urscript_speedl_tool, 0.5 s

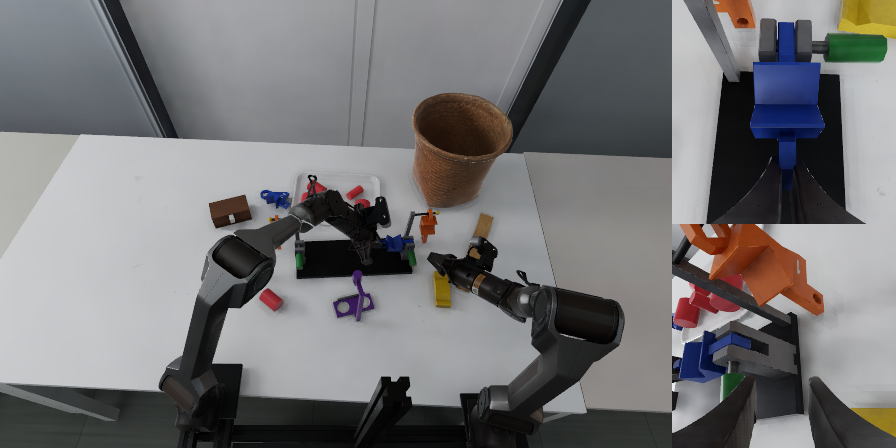R 266 856 472, -51 50 70, 71 70 1, 31. L 119 857 518, 60 80 5, 8 1 -100, 8. Camera 937, 1 83 56, 100 -2 0

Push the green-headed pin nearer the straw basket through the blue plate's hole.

speedl(in_tool([-0.022, -0.029, -0.005, 0.14, -0.12, 0.05]), a=5) # right
rq_move(174) # right
speedl(in_tool([0.000, 0.000, 0.000, 0.00, 0.00, 0.00]), a=5) # left
rq_move(255) # left
